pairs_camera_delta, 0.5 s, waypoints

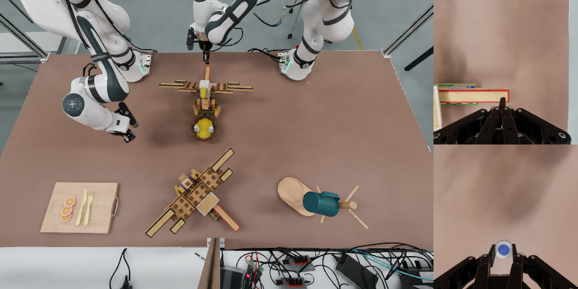R -432 -50 883, 2 20 98, 58 79 -18, 35. L -57 -499 1069, 1 34 94, 6 -94 34, 0. Camera 939, -2 -34 -94

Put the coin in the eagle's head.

R: position x=+199 y=-53 z=-34 rotation rx=+2.2 ry=-4.6 rz=-27.2 grip=-35 | L: position x=+0 y=+0 z=+0 grip=+1
